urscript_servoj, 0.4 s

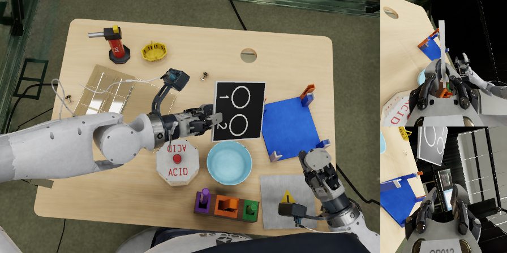R joints -130 -54 91 -110 -138 29 -29, 343 -203 165, 79 56 23, -10 -25 96, 35. L joints 15 -39 21 -111 -33 -9 6, 404 8 204, 39 -87 -32, -42 -47 78, 8. Camera 125 50 1030, 29 2 -96, 8 -100 0
servoj([-2.2743, -0.9511, 1.5866, -1.9140, -2.4145, 0.5096, -0.5083]) # right
rq_move(185) # right
servoj([0.2538, -0.6755, 0.3707, -1.9458, -0.5675, -0.1501, 0.0964]) # left
rq_move(240) # left

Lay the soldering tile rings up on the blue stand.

rq_move(187) # right
servoj([0.3564, -0.8203, 0.2753, -1.8677, -0.6927, -0.1292, 0.1177]) # left
rq_move(255) # left
